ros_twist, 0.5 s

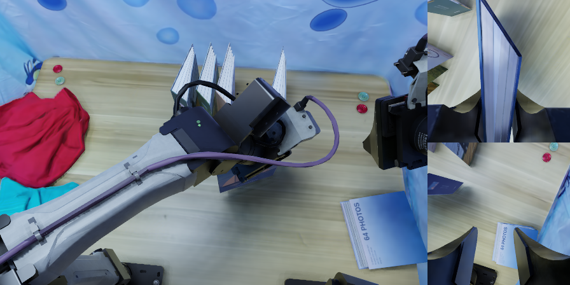R 260 -241 274, 60 22 -77, 34 -94 -1, 46. L 244 -44 166, 26 -45 -85, -88 -47 -2, 25. Camera 54 -5 730, 37 7 -93, 9 -100 -4

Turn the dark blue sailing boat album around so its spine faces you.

right_twist: {linear: {x: 0.000, y: 0.000, z: 0.000}, angular: {x: 0.00, y: 0.00, z: 0.00}}
right_gripper: {position: 0.045}
left_twist: {linear: {x: -0.007, y: -0.010, z: -0.007}, angular: {x: -0.01, y: 0.02, z: -0.69}}
left_gripper: {position: 0.000}
